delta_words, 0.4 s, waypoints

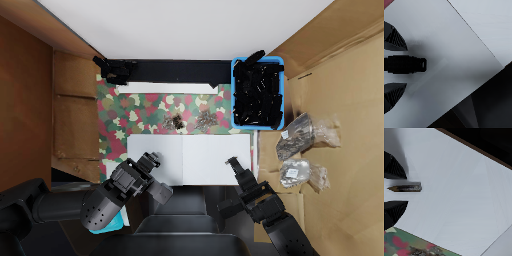R 153 767 -157, -21 91 37, -45 -42 79, 31. L -172 768 -154, 0 100 0, -63 0 -77, 48. Camera 801, -1 100 -3, 100 1 0

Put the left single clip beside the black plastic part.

R right 68 up 52 away 28 tipnear 9 cw 15 tipleft 13 open 1 L right 15 up 30 away 78 cw 14 close 18
